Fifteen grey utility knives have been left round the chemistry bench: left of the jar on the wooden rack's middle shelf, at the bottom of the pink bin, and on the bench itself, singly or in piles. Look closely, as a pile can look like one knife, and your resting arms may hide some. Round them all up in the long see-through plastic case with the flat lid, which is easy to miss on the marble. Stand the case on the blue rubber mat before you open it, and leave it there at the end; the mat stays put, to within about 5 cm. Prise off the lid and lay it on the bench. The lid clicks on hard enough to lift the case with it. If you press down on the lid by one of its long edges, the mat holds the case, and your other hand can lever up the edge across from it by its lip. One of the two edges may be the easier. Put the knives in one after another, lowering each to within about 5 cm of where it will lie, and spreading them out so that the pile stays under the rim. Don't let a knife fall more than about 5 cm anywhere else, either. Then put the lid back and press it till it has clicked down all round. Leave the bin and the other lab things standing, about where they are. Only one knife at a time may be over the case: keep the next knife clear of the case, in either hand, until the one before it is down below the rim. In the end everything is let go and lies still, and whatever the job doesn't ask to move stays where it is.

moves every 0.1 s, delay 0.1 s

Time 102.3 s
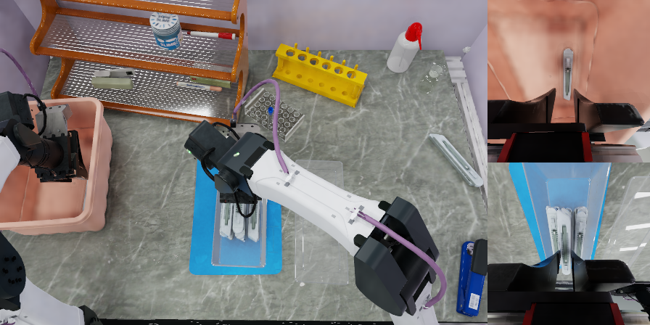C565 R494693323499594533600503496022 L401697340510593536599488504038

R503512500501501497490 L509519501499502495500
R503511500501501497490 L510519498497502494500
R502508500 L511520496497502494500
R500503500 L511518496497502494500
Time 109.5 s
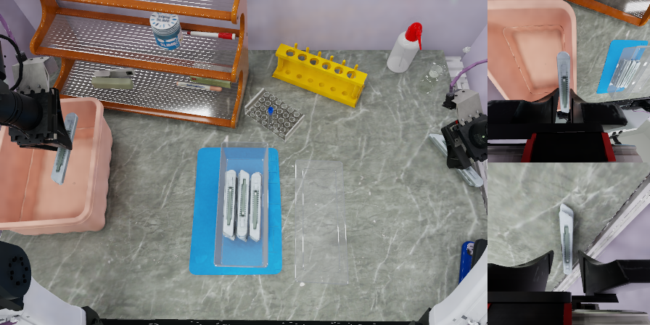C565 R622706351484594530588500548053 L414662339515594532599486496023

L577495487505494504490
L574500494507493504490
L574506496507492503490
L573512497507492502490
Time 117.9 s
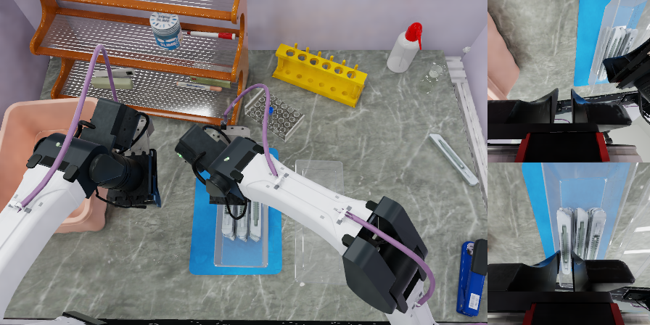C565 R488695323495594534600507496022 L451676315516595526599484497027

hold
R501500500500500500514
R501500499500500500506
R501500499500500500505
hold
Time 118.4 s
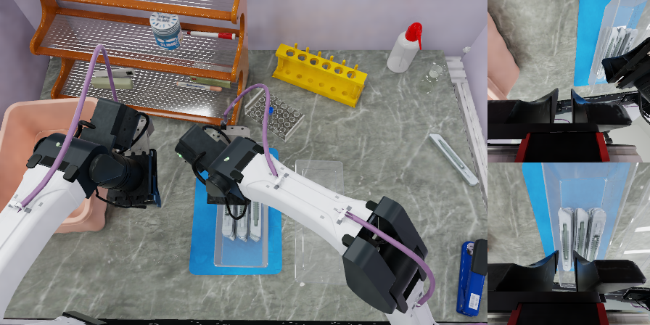C565 R488695324495594535600507496030 L451676315516595526599484497027

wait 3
R509483500
R517466501
R541462507500497499526
R562459512500494499526
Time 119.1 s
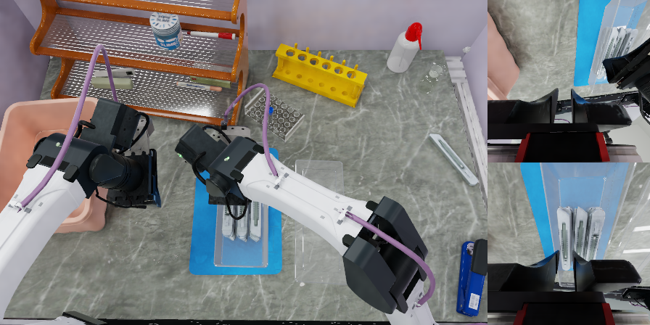C565 R489694323495594534600506496031 L451676315516595526599484497027

R581469518500491500520
R589486518499488498500
R584502516498485498500
R577509516499483499500
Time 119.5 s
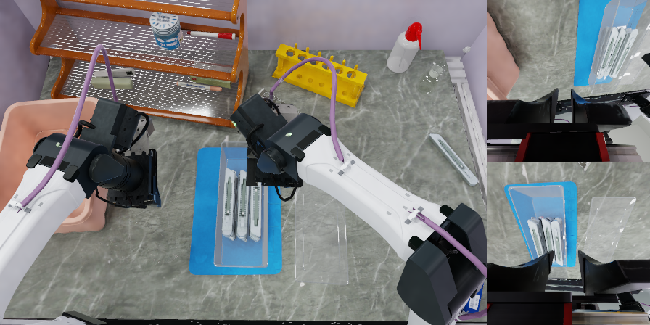C565 R514684329497594535600505497053 L451676315516595526599484497027

R573509517499481500500
R572505519501481501500
R572502520502480502500
R572503519502480502500
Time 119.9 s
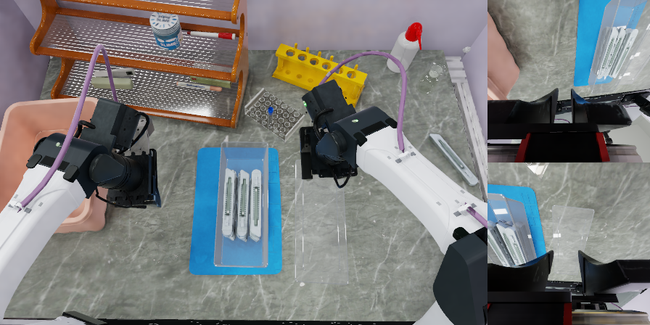C565 R541688334497595532600502506053 L451676315516595526599484497027

R572505519502480501500
R571506519502479501500
R571507519501479501500
R571509518501479501500
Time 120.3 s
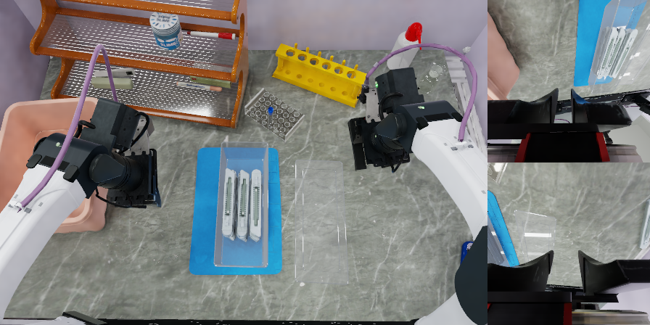C565 R564689340495594533599500514053 L451676315516595527599484497027

R571512521500479502500
R570511524500479502500
R569508525501479502500
R569508522500479502500
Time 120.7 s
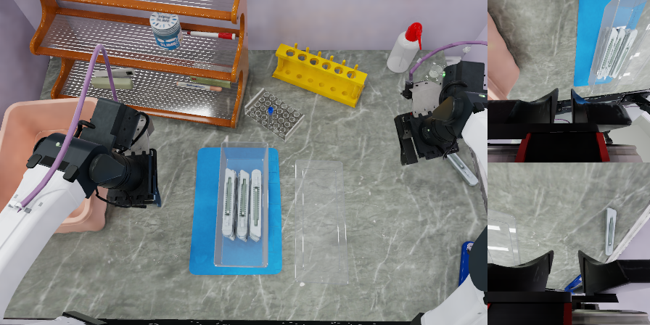C565 R590692345494594532597498524053 L451676315516595527599484497027

R566514518500480503500
R563520516499481503500
R541528509498483504500
R520532504498486505500
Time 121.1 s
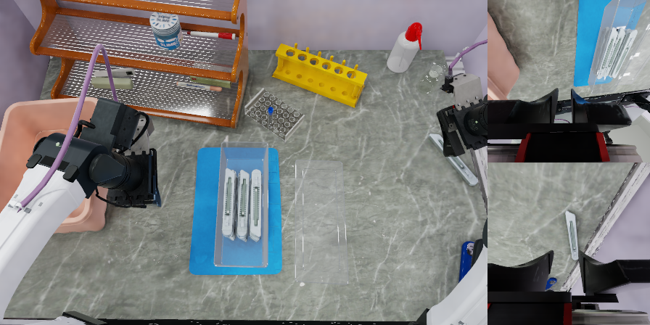C565 R616695352493594533594495535053 L451676315516595527599484497027

R499523500499489506500
R490512502501491506500
R490506503502494506500
R490506502501495506500
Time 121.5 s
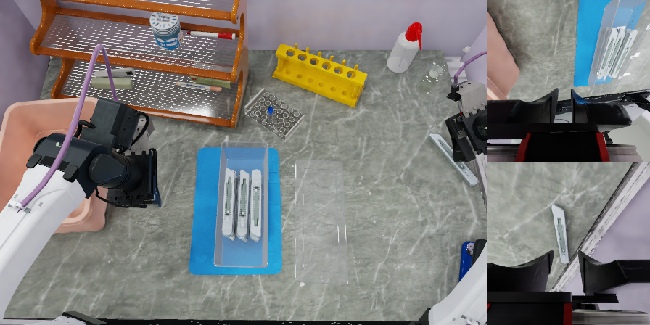C565 R624702352491595529591496542053 L451676315516595527599484497027

R490506501501496506500
R490506501501496506500
R491506500500497505500
R493506499500498504500
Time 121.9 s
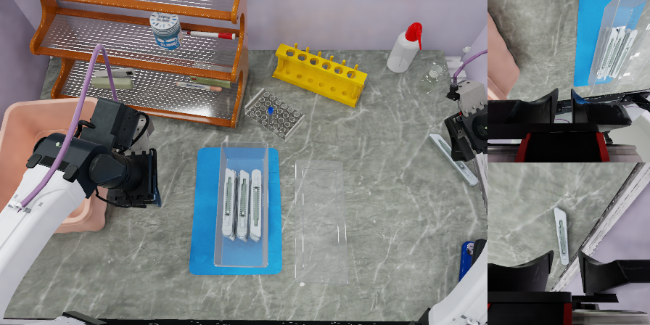C565 R623701353488594531590497544053 L451676315516595527599484497027

R496506498499499503500
R497505498
R500503499
hold
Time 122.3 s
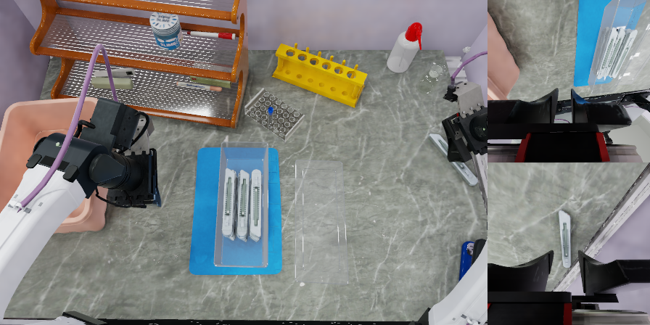C565 R621703353485594531589500545053 L451676315516595527599484497027

R501499499
R501498499
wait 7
R500505499
R500511499
R501517499
R501521499
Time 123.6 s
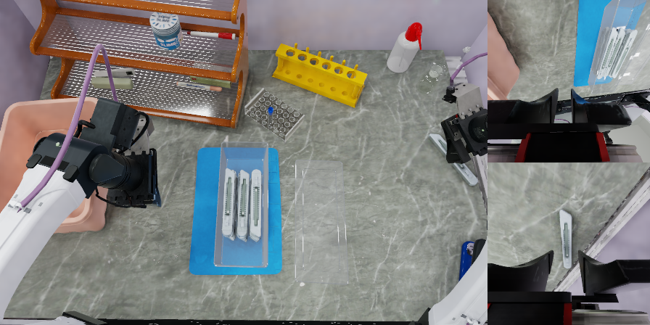C565 R621704352484594530589501546053 L451676315516595527599484497027

R502516502
R502512504
R503507505
R503506504
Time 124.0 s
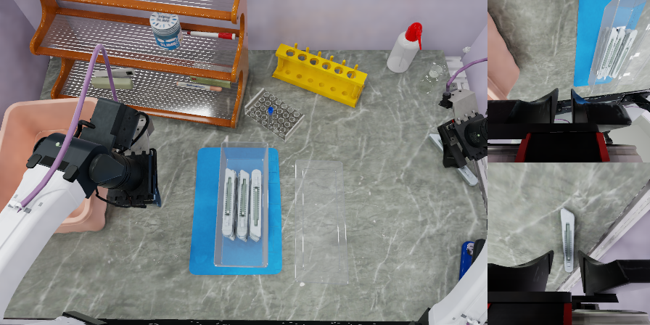C565 R620708352484594529589501546053 L451676315516595527599484497027

R502506503
R502506502
R501506501
R501504500
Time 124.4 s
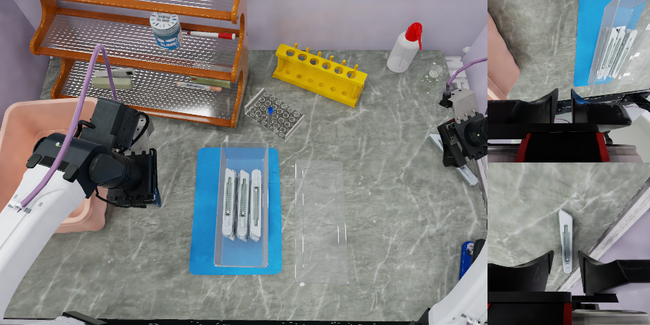C565 R621708352484594530589500546053 L451676315516595527599484497027

R501502500
hold
hold
hold
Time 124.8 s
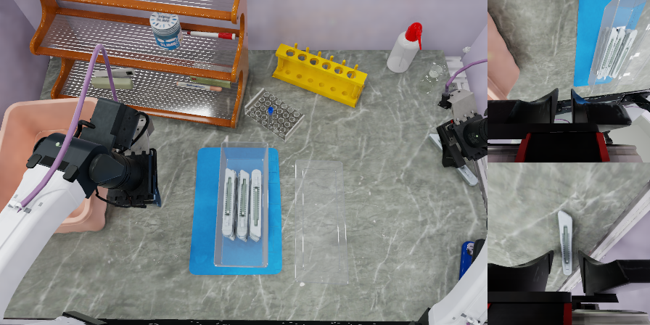C565 R621709353484594530589500546053 L451676315516595527599484497027

hold
R500499500499500500460
R500499499499500500460
R500499500500500500460
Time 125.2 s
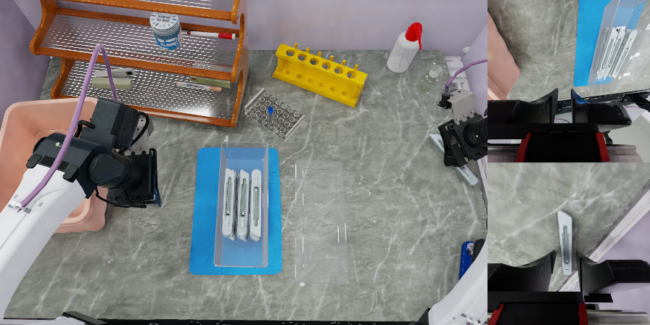C565 R621709353484594530589500546033 L451676315516595527599484497027

R501499500500500500478
R500499500500500500479
R500499500500500500479
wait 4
R499482499
R498464499
R483447495500502500490
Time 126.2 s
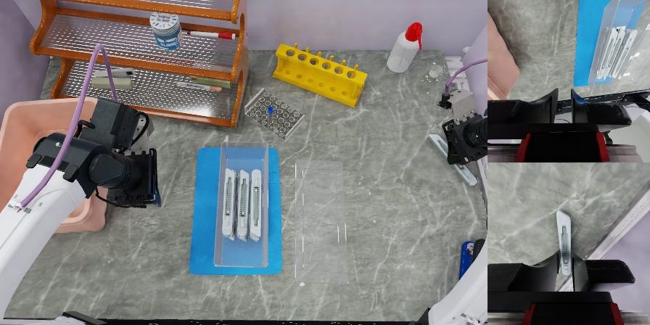C565 R621709352484594530589501545022 L451676315516595527599484497027

R469432494501504499490
R446439486502507499490
R429447483503508499490
R421463478503511500490
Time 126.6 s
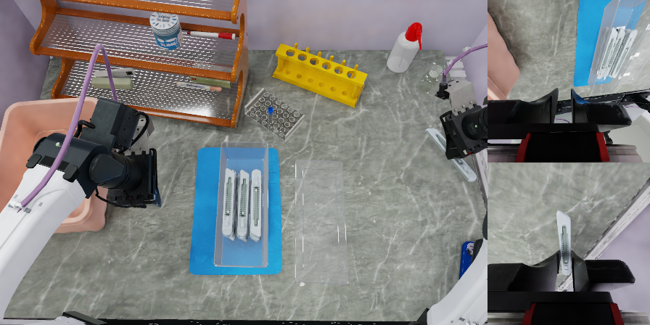C565 R612697350485595528590501544022 L451676315516595527599484497027

R422479477502513501490
R427487481503516500490
R429488485504517500490
R429485487506517500490
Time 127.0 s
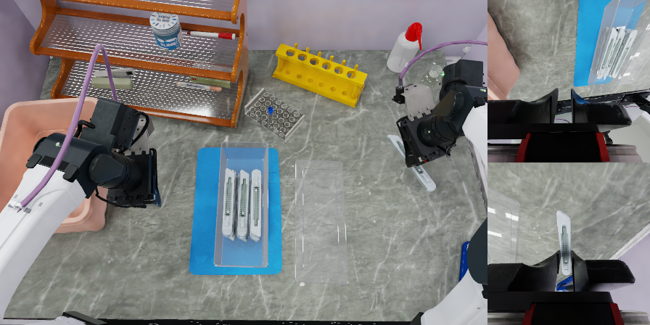C565 R585692342486596525592503539022 L451676315516595527599484497027

R428483489507517500490
R428483487507518500490
R428484487507518501490
R428486486507519501490
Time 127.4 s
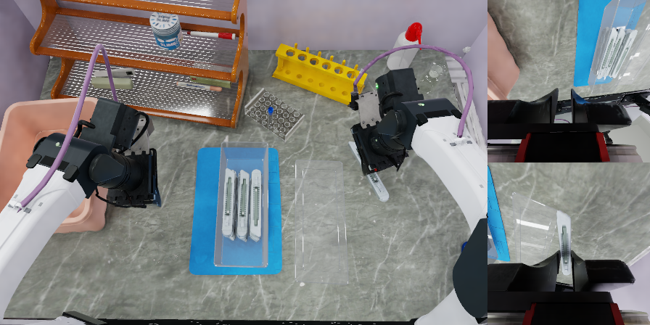C565 R564690338490596526595502532022 L451676315516595527599484497027

R429487485506519501490
R429486485506520502490
R428485487506520502490
R427485490506520502490
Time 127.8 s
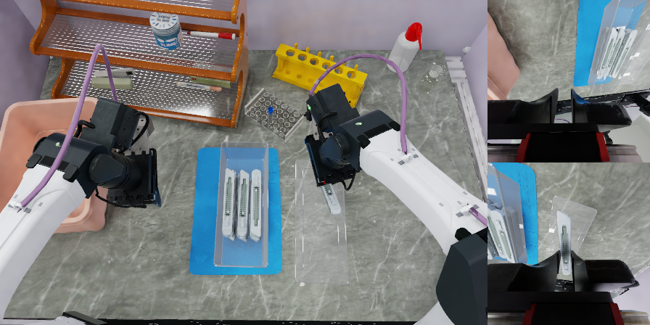C565 R536689330493596529598500522022 L451676315516595527599484497027

R427488489504519501490
R429491486503519500490
R430491484502519500490
R442498487503518500490
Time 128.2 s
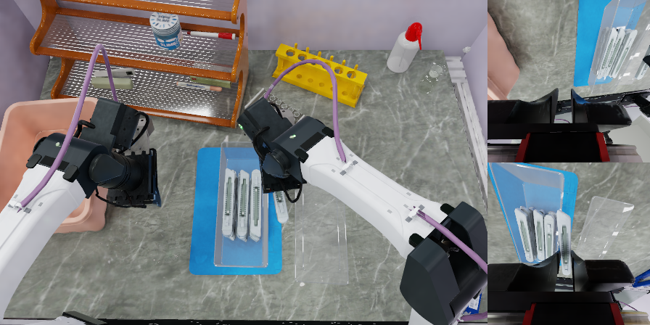C565 R511687326495595531599501512022 L451676315516595527599484497027

R454506489502516500490
R477514495502513499490
R490517501503510499490
R498509506504508499490
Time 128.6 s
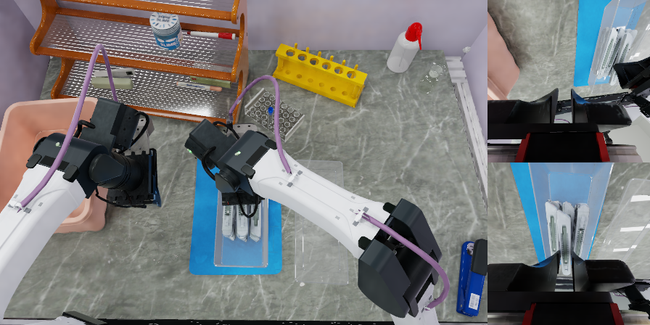C565 R495691321498595530600501504022 L451676315516595527599484497027

R499502507505505500490
R500501507504504500490
R500501507504503500490
R501501507504503500490
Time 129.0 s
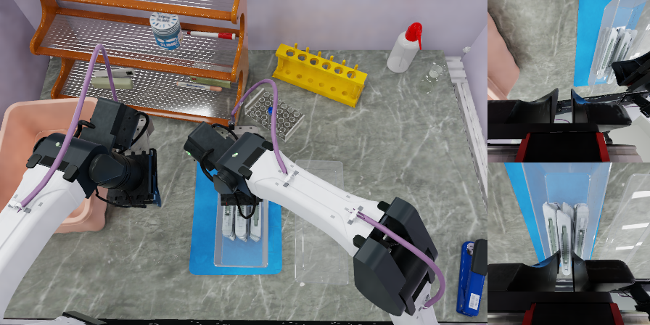C565 R495693321500595531600500499022 L451676315516595527599484497027

R500501506504502500490
R501501505503502500490
R501500503
R501499502
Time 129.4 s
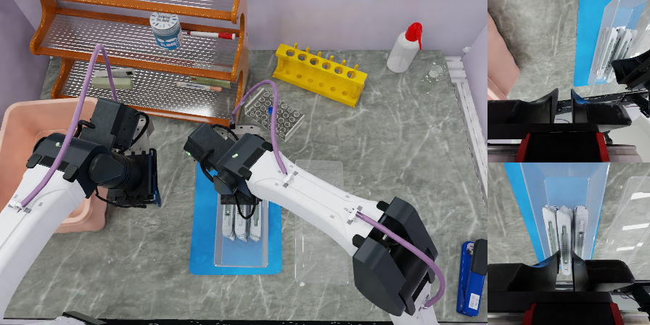C565 R495693323501594533600500497022 L451676315516595527599484497027

hold
hold
R500498499
R500498500
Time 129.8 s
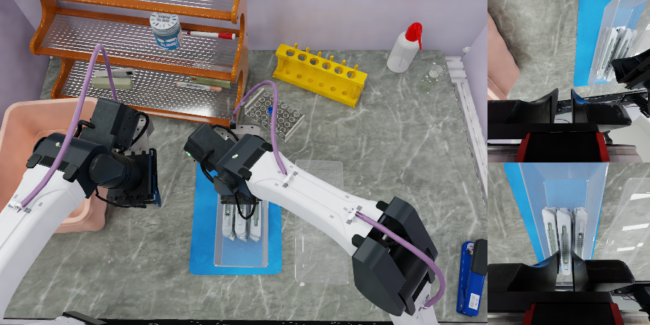C565 R495693323501594534600500496022 L451676315516595527599484497027

R500498500
R500498500
R499498499
R499498499
R500498499500499500514
R500498500500500500506
R500498500500500500505
R500498500
R500498500
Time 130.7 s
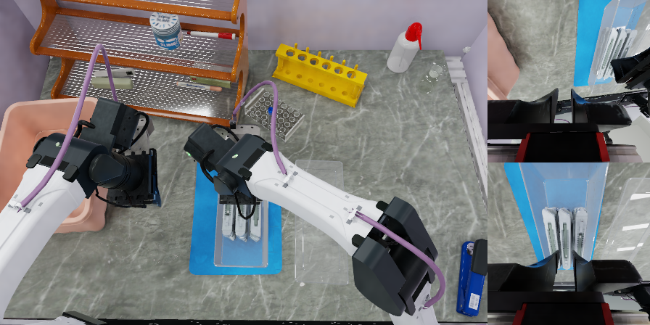C565 R495693323501594534600500496028 L451676315516595527599484497027

R500498500
R500498500
R506482499499500501504
R512467499498499502500
R535469497494499508500 L518501501500500499507
R555474497491498514500 L535502502500500498507
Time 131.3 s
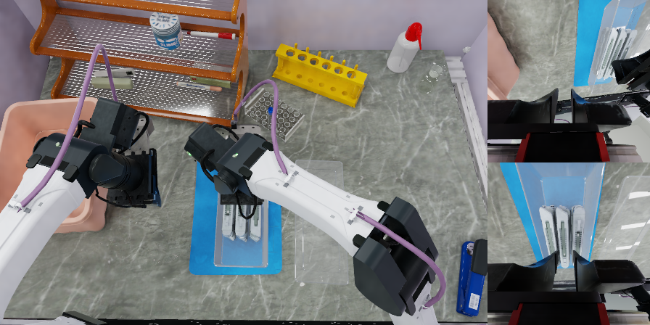C565 R497692322502595533600499496031 L451676315516595527599484497028

R573490494487497518500 L559504504500501496506
R574504495486496520500 L575507506499502495500
R564516495486493522500 L581511508499500495500
R558521493487490523500 L581511509499498495500
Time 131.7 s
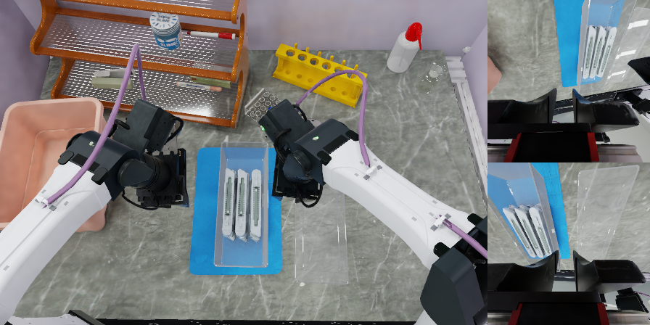C565 R523687321492597522599511489031 L467676315521594526598480493034

R556521493488489524500 L581510510500497494500
R556519493489489525500 L581509510500497494500
R543528494492488522500 L582510510500497494500
R531538494495488520500 L582511509500498494500
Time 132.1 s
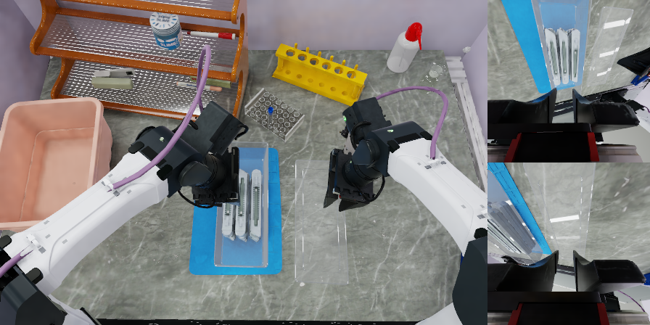C565 R543694319477597509596524486031 L489678316527593525596475492034

R511543493497488515500 L582512507500498495500
R498544494498490512500 L582512506500498495500
R492529498500492509500 L568525505500498496500
R491516502502495508500 L553539504500499497500
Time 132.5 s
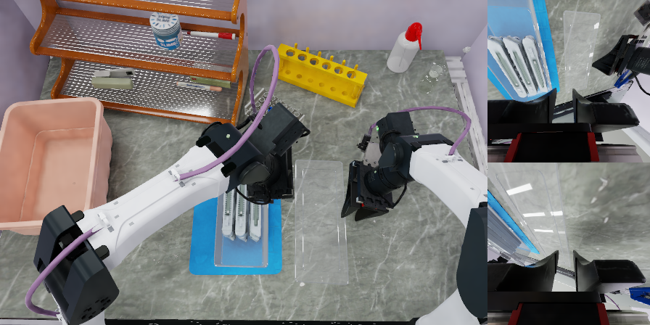C565 R554706316466594502593534489031 L518679318534591525594467491034

R490507502502496507500 L526556502
R491505499500497507500 L510563502
R492505496498497506500 L501563501
R493505495498498506500 L498560500
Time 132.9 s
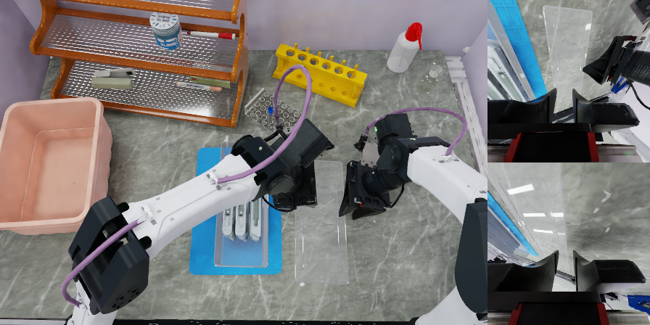C565 R553708318464593505593536492031 L526692318536590524593465492034

R493506495498498505500 L501550503
R495504496498499503500 L500544503
R497502498 L499534502
L497527501
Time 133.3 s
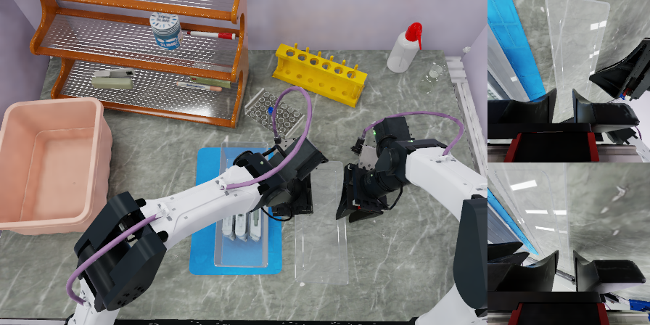C565 R551709317460592502591540493031 L527702318537590525593464492034

L496521500
L494520498499500503500
L493521497498500504500
L492521496498500504500
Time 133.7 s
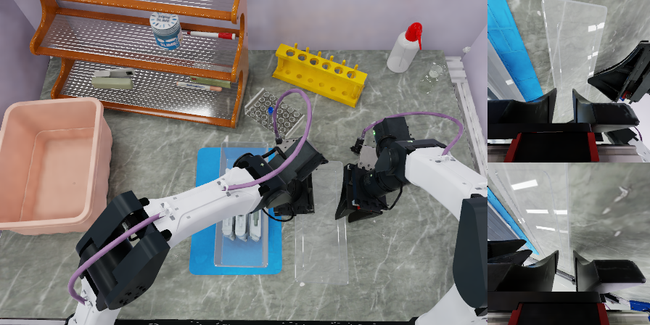C565 R551709317459591502591541493031 L528703319539589526592462491034

L492519496498500504500
L494513497499500503500
L498505500
hold
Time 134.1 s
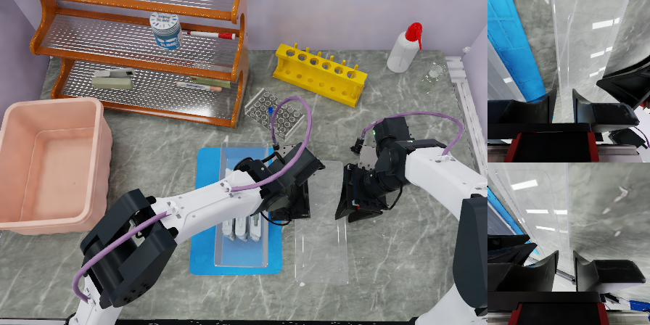C565 R551709317459591502591541493031 L526708317535590524594465492034

hold
hold
hold
hold
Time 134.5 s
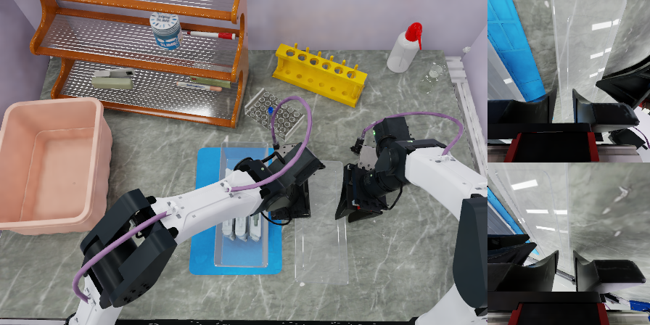C565 R551709317459591502591541493031 L526708318535590525593465492034

hold
R499507497498500500500 L499510496499500502500
R497515494496501499500 L499521493497500503500
R495516494496501499500 L504518495498500502500
R493516494497501499500 L509514497
R489514497 L512514496
R486513500499499499500 L514514496
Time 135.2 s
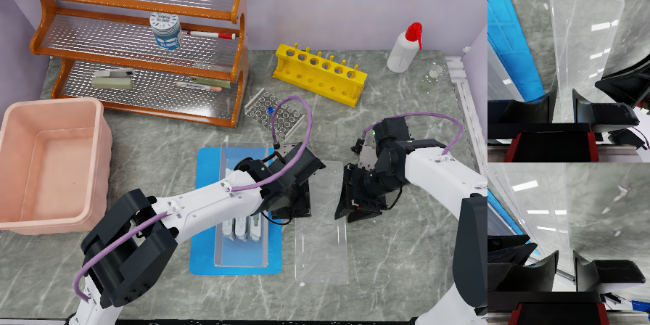C565 R551709317459591502591541491031 L527708319536590525593465492034

R483511502500499499500 L513514494498499503500
R480509505501498500500 L515513494
R480501506503498501500 L516511494
R479493506504498503500 L517509493
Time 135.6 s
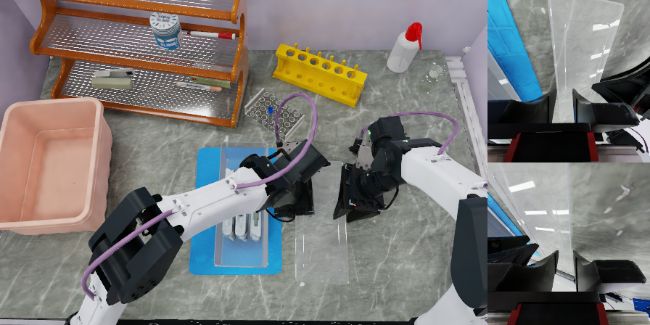C565 R550709317463593502592537491032 L528708319534591525594467493034

R478488506504499505500 L516493497501500497500
R477483506504499506500 L516477500502500494500
R477477506503499507500 L515472500502500494500
R476471506503500508500 L513467500502501494500
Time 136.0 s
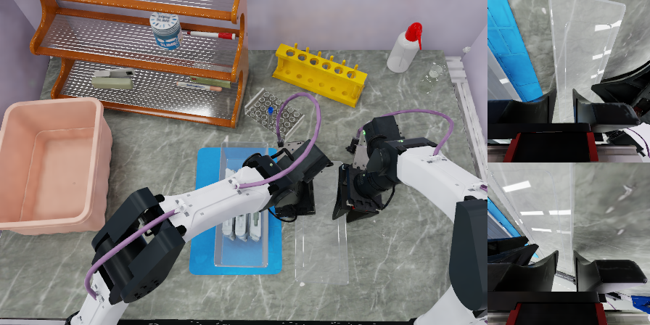C565 R550709317466594502594534492032 L527709319531592525595469494035

R476458507503500508500 L513457500502501493500
R476448507504500509500 L513446500502502492500
R476441506504500508500 L512434501503502491500
R477438504503500508500 L512424501503503490500
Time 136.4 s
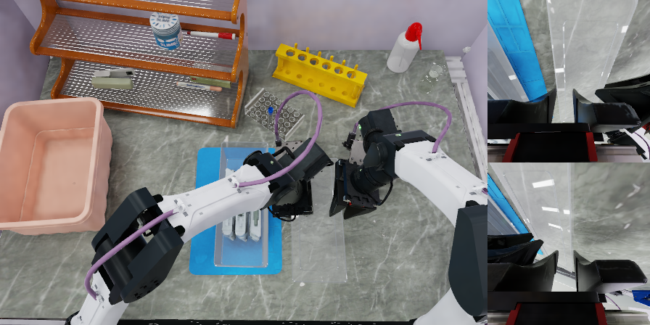C565 R547703318466594502594534493032 L525707319527593525596473495035

R473440502502500508500 L509418499503503489500
R471443501501500508500 L507418498503503489500
R461461500498499507500 L495432496502502490500
R453477500496499506500 L485444494501502491500
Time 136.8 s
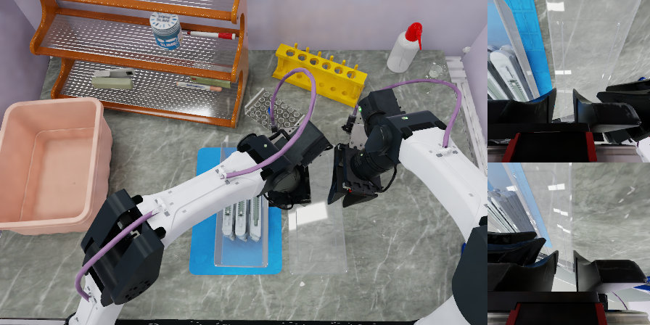C565 R544690320465594504594535495032 L522695321526593525597474496035

R446488504497499506500 L479455497502502490500
R443496508498499506500 L479464499503502489500
R444497510499500506500 L480469501504502488500
R444493514501501507500 L482472503504502487500
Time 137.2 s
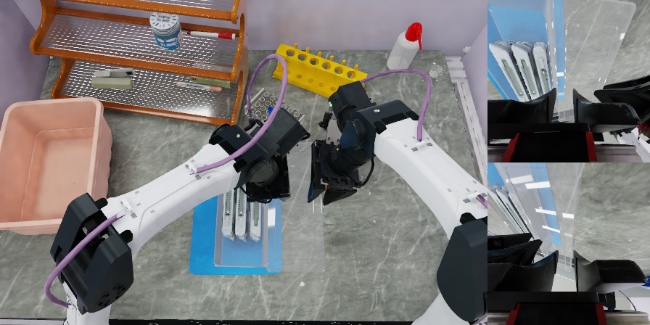C565 R532688320466594498594534497032 L510689322522594525597477499035

R444490516503501507500 L482474504504503487500
R445491516502501507500 L481474505504503487500
R446494515503500507500 L482477505504503487500
R448497516503500507500 L483479505505504487500
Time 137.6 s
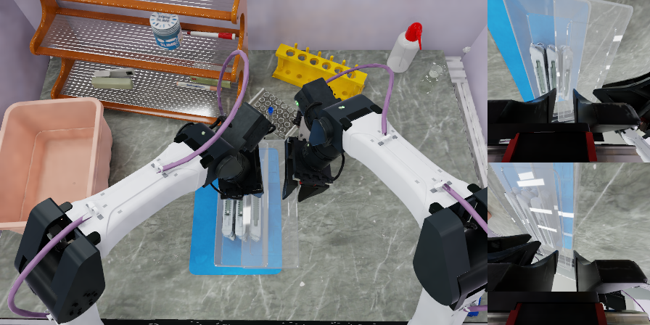C565 R519688322465594497594535498032 L497689324522594526597477502035

R461506509502501505500 L494487503504505488500
R473514505500501504500 L505493502504505488500
R483517504501502504500 L514505500502506490500
R488519504501501504500 L518515499500505491500
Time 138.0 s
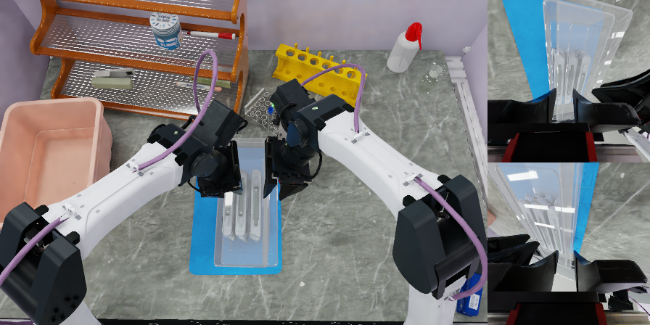C565 R511691324464593497593536499032 L489691326523594527597475504035

R494508506504500506500 L515502499502505491500
R498495508506499508500 L511492499504505490500
R504492507505499507500 L503492497503504492500
R510491505505499506500 L497492495502504493500
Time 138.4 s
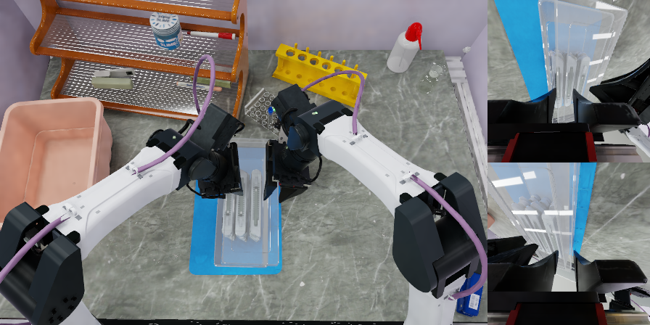C565 R511695324463593497593537498032 L489693326527592528596471502035

R513490504504498504500 L494492494500504495500
R516489504504499503500 L489491493499504497500
R510485505504499502500 L492489494499503498500
R504481503503499502500 L496487495
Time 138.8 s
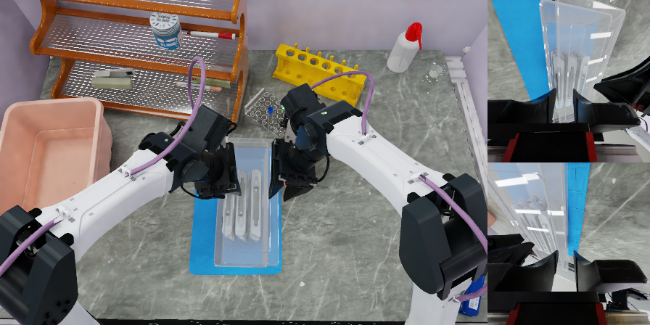C565 R514695325461592498592539498032 L488693326531591528594467501035

R501481501503499502500 L499487493
R500481502503499502500 L500487493
R499481503504499502500 L500487493
R498481504504499502500 L500487493
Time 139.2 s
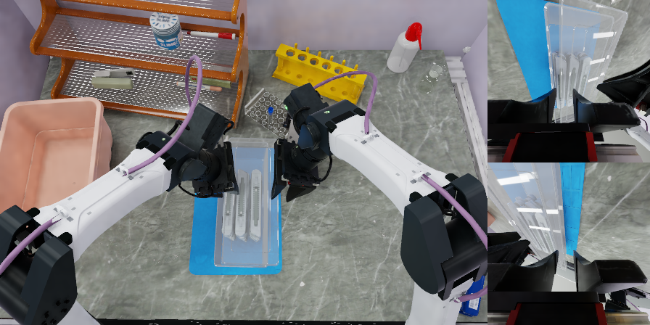C565 R515694324461592497592539498032 L488693327531591528595467501035

R498482505504499503500 L500487493
R498482505504499503500 L500487494
R498484504504499503500 L501487495
R499488502503499502500 L502488497
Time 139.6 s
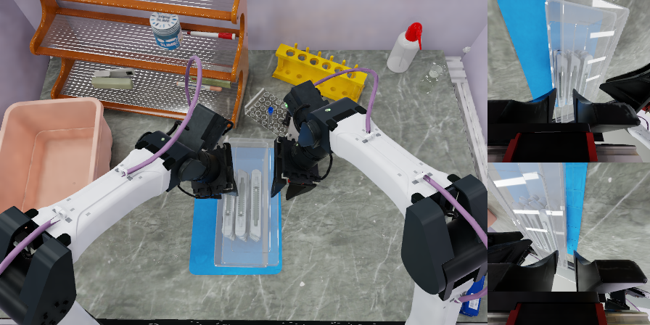C565 R515692325461592498592539499032 L487692325531591527595468500035

R500493501 L503490499
L504493502
R500502500 L504495503
R500503500 L503497503
